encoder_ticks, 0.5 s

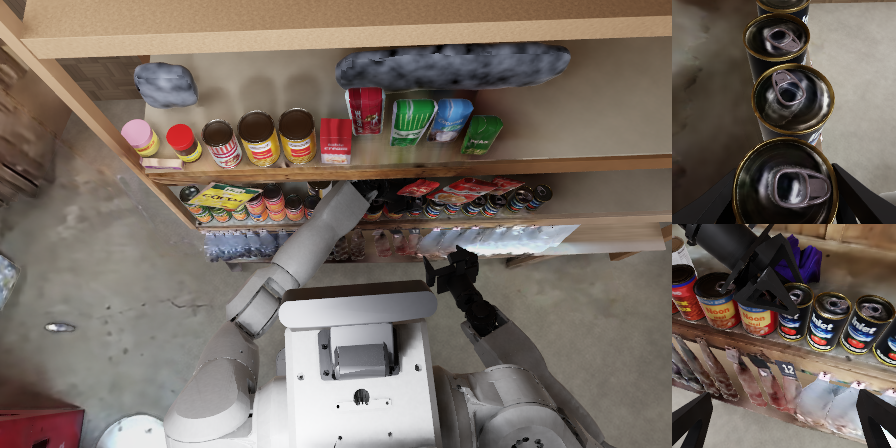R joints 47 -41 1 130 -33 -14 -14, 352 -260 155, 86 21 -47, 24 -97 0, 89. L joints 28 4 -49 -67 -7 18 55, 537 -233 75, -5 -79 -61, -100 6 1, 54. Camera 74 31 1346, 30 -2 -95, -6 -100 0
2584,1576,2064,3532,1674,1891,1888,89,2370,2096,1494,1284,1970,2248,2678,54

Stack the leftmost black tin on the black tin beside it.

2584,1576,2064,3532,1674,1891,1888,89,2378,2111,1511,1185,1972,2333,2710,43
